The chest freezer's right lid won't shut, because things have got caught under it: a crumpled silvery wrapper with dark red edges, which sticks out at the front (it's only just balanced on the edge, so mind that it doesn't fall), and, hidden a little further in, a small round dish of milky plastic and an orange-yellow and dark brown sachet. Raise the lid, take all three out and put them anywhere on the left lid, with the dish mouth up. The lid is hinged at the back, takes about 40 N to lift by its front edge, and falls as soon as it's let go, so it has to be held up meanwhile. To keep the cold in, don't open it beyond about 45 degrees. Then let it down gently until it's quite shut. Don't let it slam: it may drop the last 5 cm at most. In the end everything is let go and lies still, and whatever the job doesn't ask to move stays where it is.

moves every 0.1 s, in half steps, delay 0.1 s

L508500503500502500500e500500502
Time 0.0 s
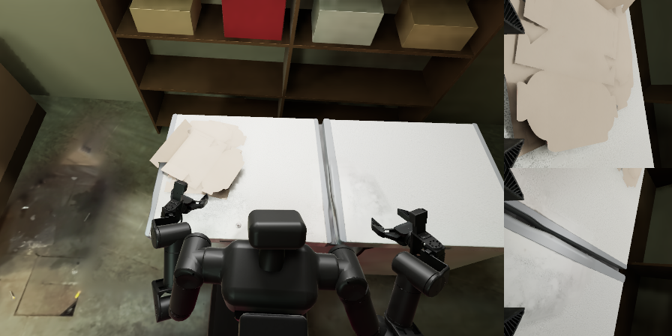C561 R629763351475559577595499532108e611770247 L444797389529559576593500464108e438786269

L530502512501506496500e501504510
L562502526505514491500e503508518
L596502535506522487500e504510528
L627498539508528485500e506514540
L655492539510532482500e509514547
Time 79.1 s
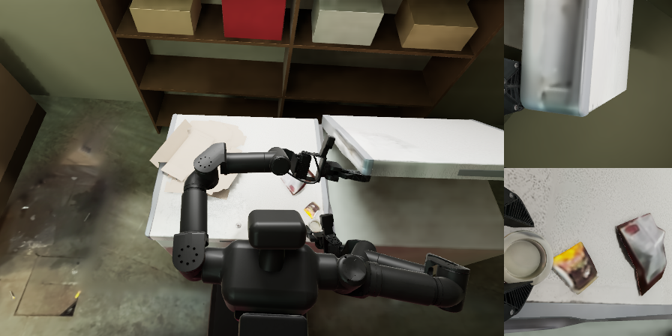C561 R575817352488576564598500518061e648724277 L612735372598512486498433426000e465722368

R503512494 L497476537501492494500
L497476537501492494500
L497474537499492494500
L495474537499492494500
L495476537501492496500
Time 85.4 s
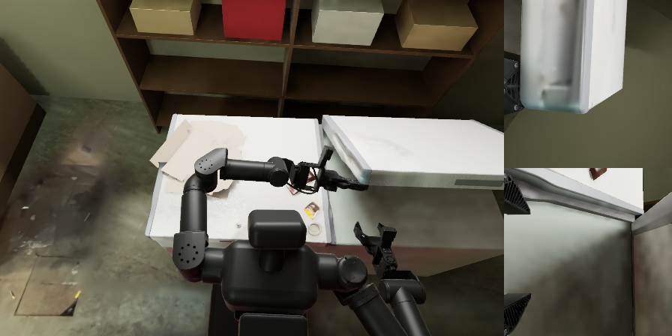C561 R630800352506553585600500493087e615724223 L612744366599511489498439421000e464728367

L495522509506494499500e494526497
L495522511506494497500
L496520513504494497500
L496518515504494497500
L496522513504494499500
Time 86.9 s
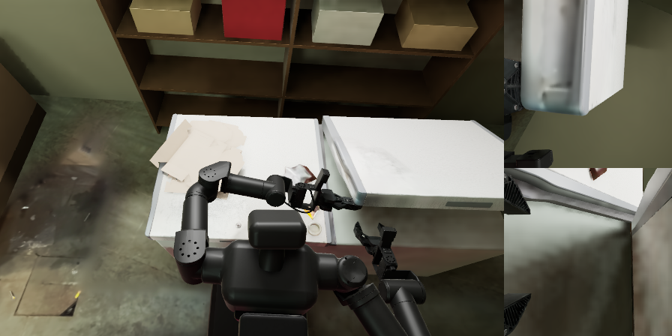C561 R630800352506553585600500493087e615724223 L612764355599512490497450414000e464742364

L498522514506494499500
L498520514506494497500e496530488
L498518514504494497500e496532486
L498518516504492497500
L501512520505492495500
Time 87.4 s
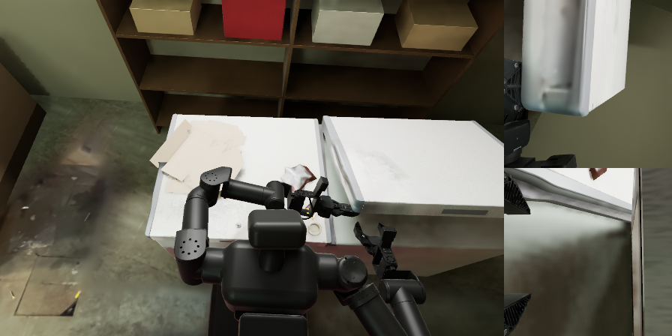C561 R630800352506553585600500493087e615724223 L611772352599513490497454411000e464747362

L501514518503494495500
L498520516504494497500
L498518516506494499500
L500518516506494497500
L500518514506494497500e498530484
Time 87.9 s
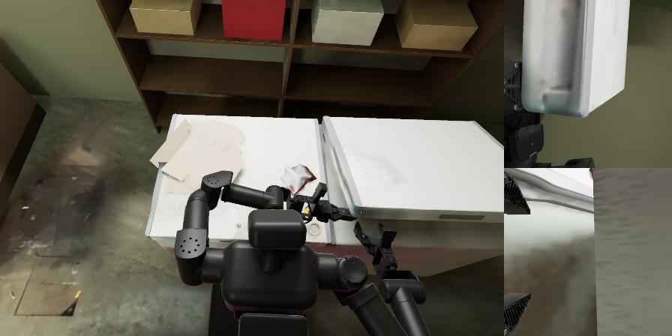C561 R630800352506553585600500493087e615724223 L611778350599513490497458409000e464751360

L500516514506494497500e496532482
L500512516504494497500
L503508518504494497500
L503510518504494497500
L502514516506496499500
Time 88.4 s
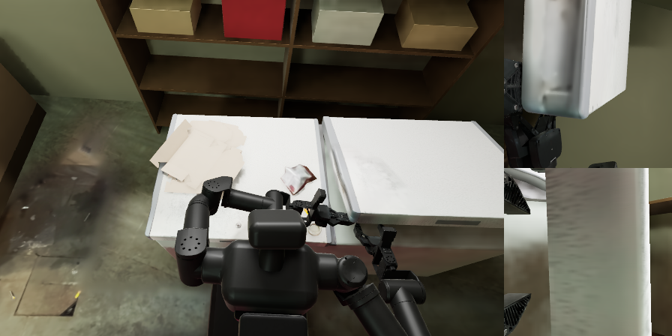C561 R630800352506553585600500493087e615724223 L611786348598515491497461408000e464757357

L502514516506496499500
L502512516506496499500e498522486
L502512514506494497500e498526484
L502510514504494497500
L502506516504496497500
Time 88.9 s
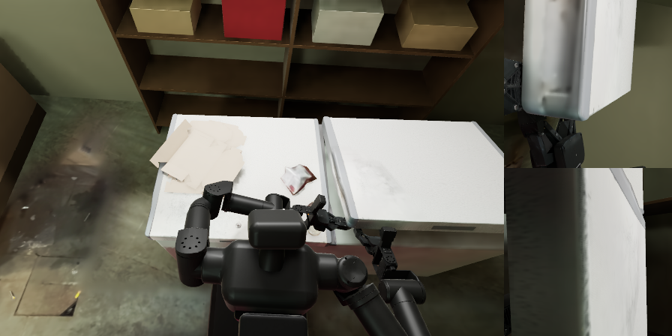C561 R630800352506553585600500493087e615724223 L610793346598518491498466406000e465761355

L504510514504496497500
L504512514506496497500e502520486
R500496502 L503514510504496497500e502522484
R501492504 L503520504502498500500
R499490506 L500526500504498501500
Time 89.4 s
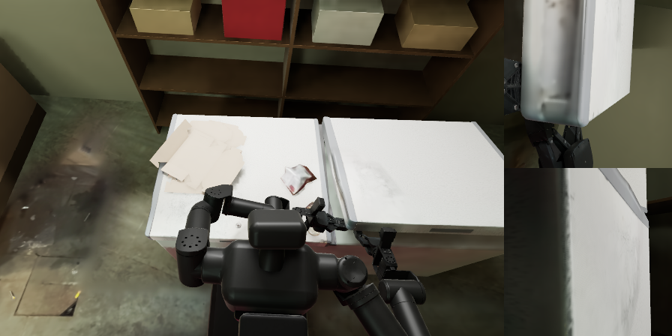C561 R630801351506554584600500493087e615724223 L611797347598518493499469405000e466763352

R499490506 L499534496
R499488508 L497542490503500506500
R499486510 L494550487503502508500
R499486510 L492554487503502508500e499526478
R499486510 L480544489501502508500e483526480
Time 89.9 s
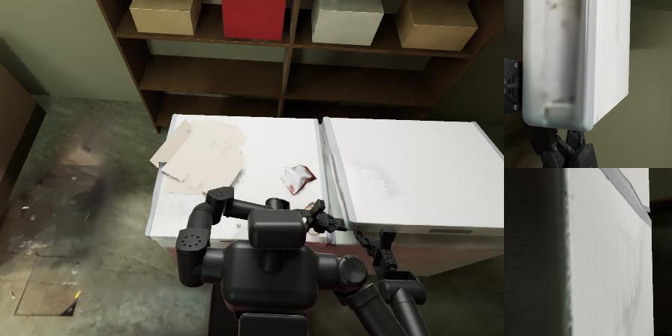C561 R630802351506555583600500493087e615724223 L612801347598517494499474404000e466765351

R499486510 L469530494499500506500
R499484510 L463522497
R497484510 L463524493
R497484510 L463524493
R498484512 L461524493499500506500
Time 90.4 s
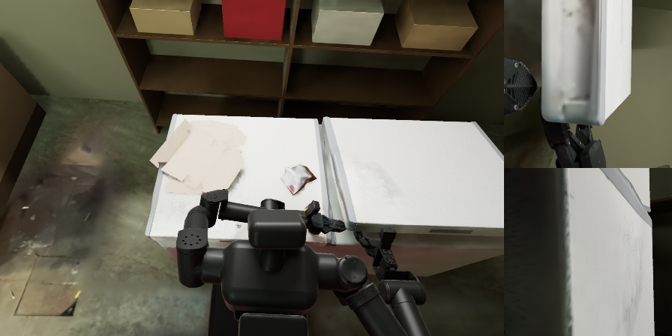C561 R630802350506555583600500492087e615724223 L606801347598518494499473404000e460768349

R498484512 L473526494499500506500e475510491
R497488510 L473524492499500506500e476510489
R499494508 L469518492
R499496508504500501500 L463516493
R498492512 L463516495501502506500
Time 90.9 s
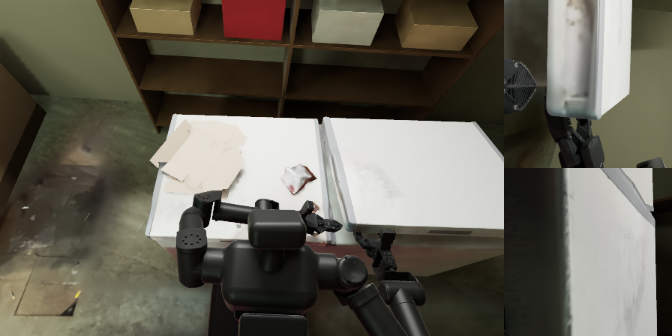C561 R631805349507557582600500492087e615724223 L599800347598518495500473404000e454768349

R496490515504500499500 L465516495501502506500
R496488515 L473520494499502506500
R496494513504498499500 L473522492499502506500
R495502511502498500500 L470522490499500506500
R495508509500498500500 L467522493499500506500e470502490
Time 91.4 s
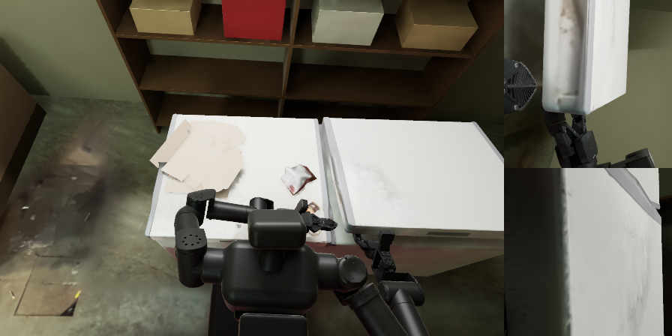C561 R631808348507559581600500492087e616724223 L594798347598518495499473404000e448766349

R495510509498498500500 L466520491499502506500
R495512509498498500500 L467518493
R495510509500498502500 L467516493
R495510511500498502500 L467518495
R496500513 L475520493
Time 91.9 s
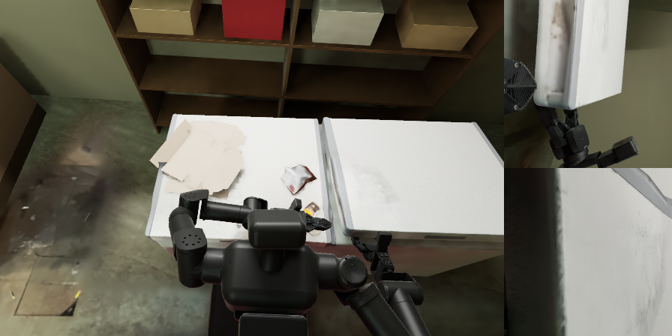C561 R630816345506564577600500492087e618726225 L587797347598518494499473404000e442765348

R496500515502498500500 L475520491
R496504515502500500500 L471520492
R496508513502500500500 L467522493499500506500
R496508513502498500500 L467520493
R496510513500498500500 L464518491
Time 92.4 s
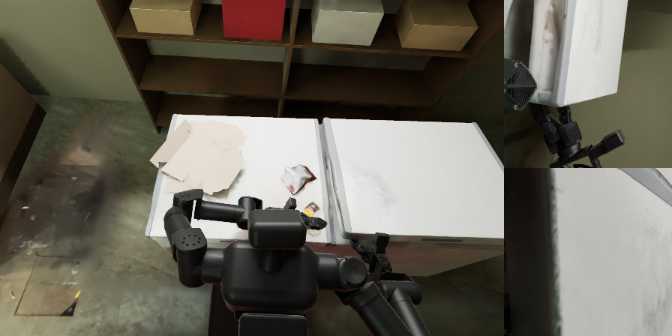C561 R631822343507567574600499492087e619727226 L582796347598518494499473404000e436763348

R496508515 L465518493
R495502519502498502500 L471520492
R494502517 L471520492
R497500519504498501500 L466520491
R496504517504498501500 L465520493
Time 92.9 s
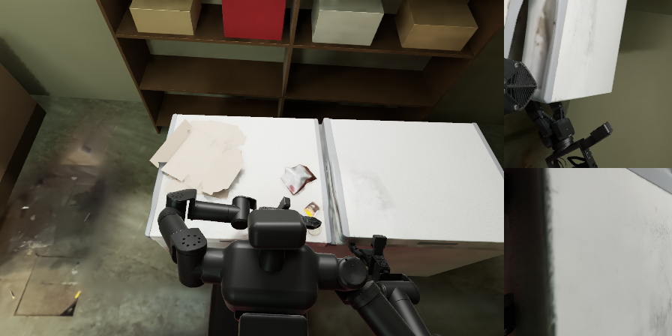C561 R631829340506571570600500492087e621729228 L576794348598518495500474404000e430761346

R495502519504498499500 L467520493
R495502519504498499500 L467520493
R495492523 L475522491
R495490521508498501500 L475520491
R495490519510498501500 L468518490
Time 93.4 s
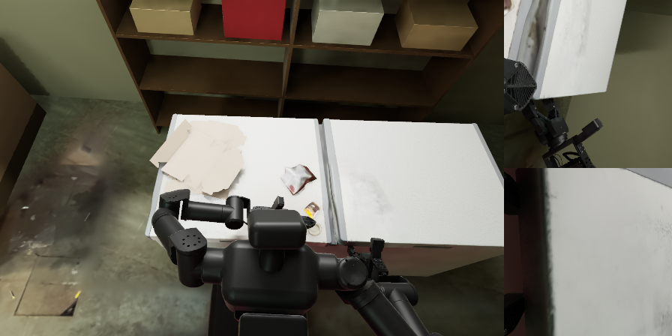C561 R631836336506575566600499492086e622730229 L570793348598518495499474404000e425759345

R495488521512498500500 L467520493
R500500500500500500500 L500500500500500500500
R500500500500500500500 L500500500
R499496504 L494508499
R498496500 L488524498499500506500
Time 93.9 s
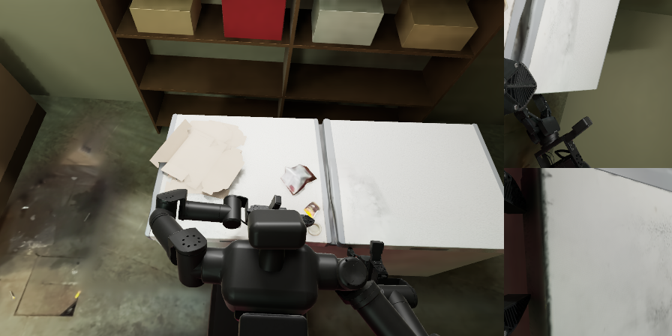C561 R631837334506575566600499492088e621730228 L568790349599516495499475403000e424758345

L493522493
L493522493
R498500498 L493524493
R497500496 L493524493
R497500494 L495518495
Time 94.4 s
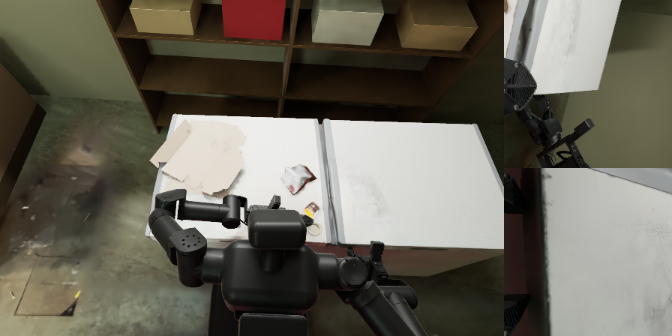C561 R631837334506574567600499492088e621730228 L568791348598517494499474403000e423757344

R499502492 L498512498
R499504490 L498508498
R498504488 L498504498
R498506486
R498508484
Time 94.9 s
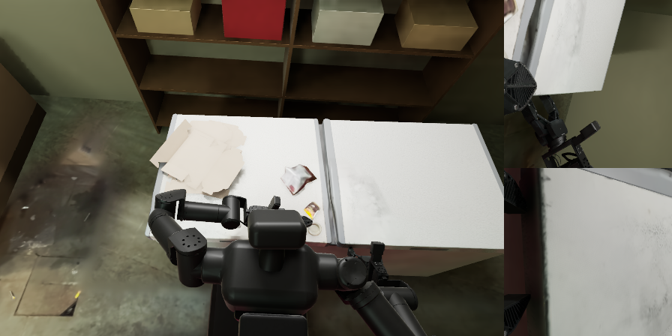C561 R631835334506573568600499492088e620729227 L568793348598518495499474403000e423758344

R498510484
R497510482
R497510480
R497510482
R498512486
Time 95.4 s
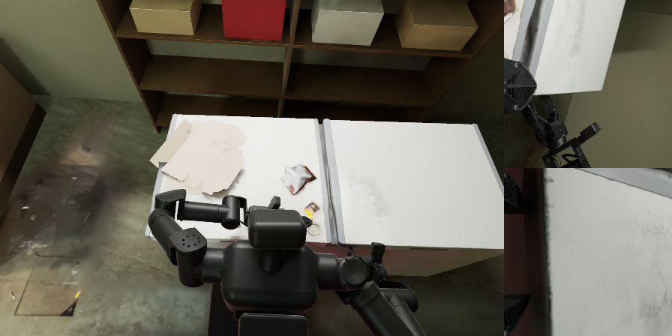C561 R631835333506573568600499492088e619729227 L568793348598518494499474403000e423757344

R498510488
R498510488
R498508488
R499506492
R499506494
R500504498
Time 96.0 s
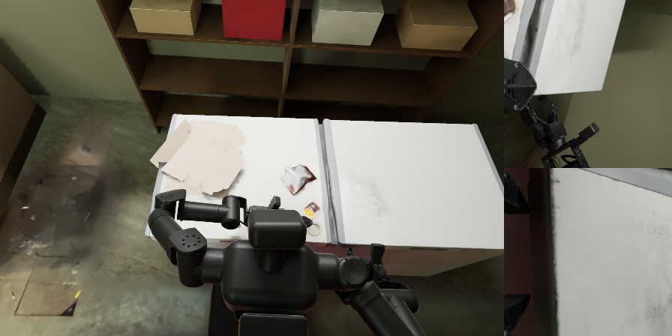C561 R631836332506574567600499492088e619729227 L568793348598518494499474403000e423757344

hold
hold
hold
R500484488500500500521 L488486500500500500540
R500468474500500500521 L474470502500500500540
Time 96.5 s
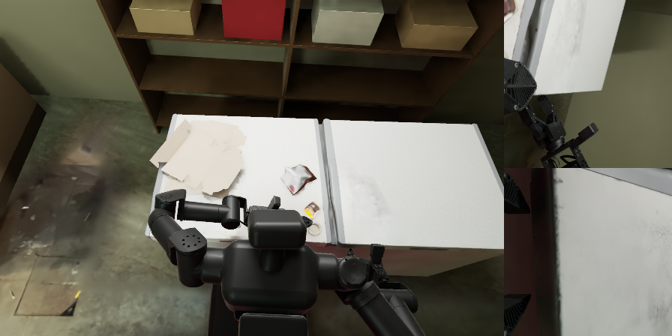C561 R631836331506574567600499492091e618726225 L567792347598518494499474404006e421756344

R500448458500500500517 L458450504500500500540
R499438448500500500507 L450436505502500498540
R499444450 L454440504502500498540
R500456458 L462450503502500500540
R501476478 L480470503502500500540
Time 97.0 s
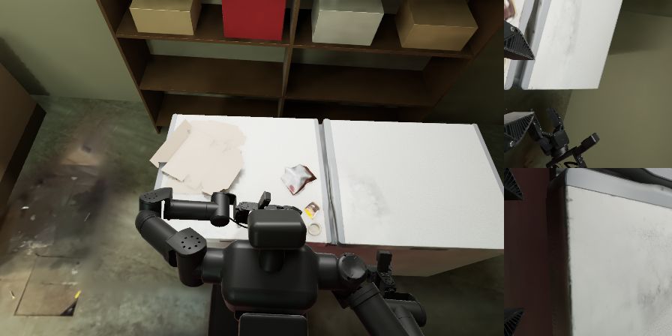C561 R630823320506574567600499492109e612715220 L556781348598518495500473404075e412749341

R501490492 L495486505502500500533
R498496500 L502496502502500500521
L502496502502500498509
L502496502
hold
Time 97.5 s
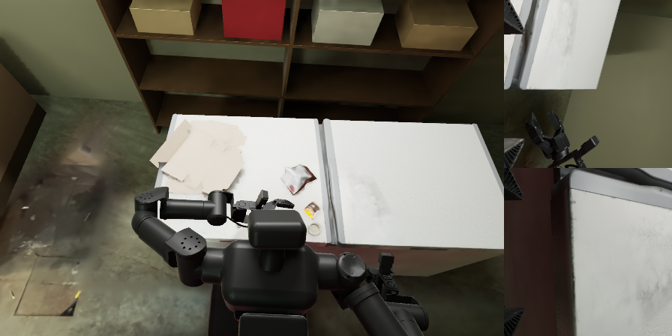C561 R630822319506574567600499492109e610711219 L555779348598518495500474404108e410747340

hold
hold
hold
hold
hold
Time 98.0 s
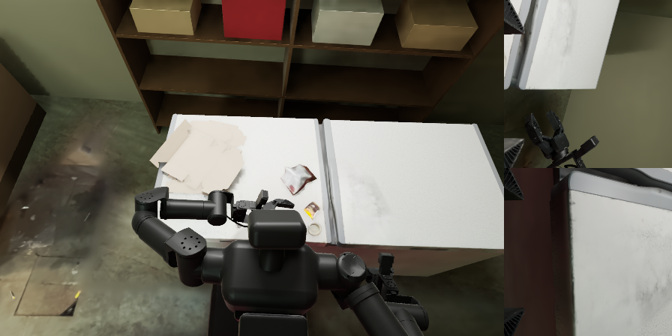C561 R630822319506574567600499492109e610711219 L555779348598518495500474403108e410747340

hold
hold
hold
hold
hold
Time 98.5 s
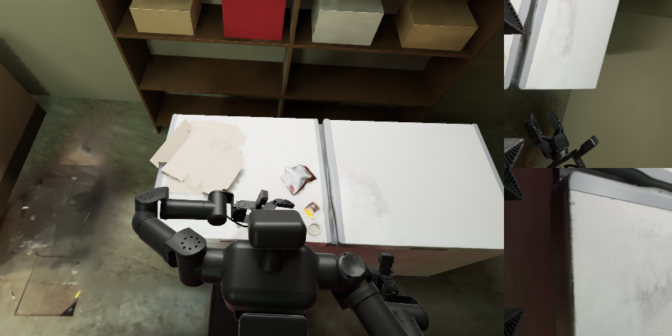C561 R630822319506574567600499492109e610711219 L555779348598518495500474403108e410747340

hold
hold
hold
hold
hold
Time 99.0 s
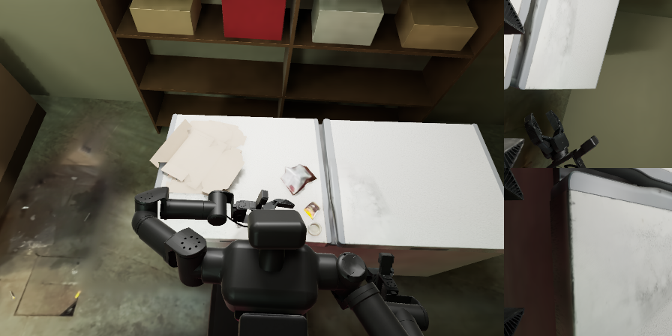C561 R630822319506574567600499492109e610711219 L555779348598518495500474403108e410747340

done
